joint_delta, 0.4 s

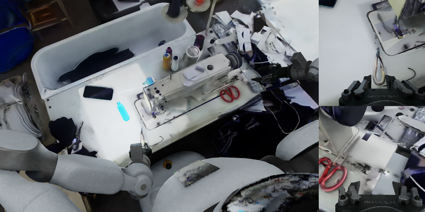R joints -88 -4 -9 77 70 14 -29, 319 -582 77, 51 28 -82, 48 -88 0, 65. L joints -12 -61 118 -129 -108 -28 -62, 262 84 72, 45 -18 -88, -36 -93 1, 29. Camera 126 62 1015, 27 -13 -95, -45 -89 0

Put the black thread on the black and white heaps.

R474452452568488575537494 L530585559537666473530471
